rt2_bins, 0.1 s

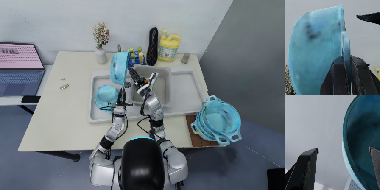R 399 33 378, 81 53 25, 37 -12 -92, 45. L 354 76 286, 78 -14 61, -11 -99 -9, 5. Camera -21 27 868, 51 -7 -86, -4 -100 5

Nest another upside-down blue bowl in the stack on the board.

0 133 132 130 128 127 128 115 128 128 128 128 128 128 255
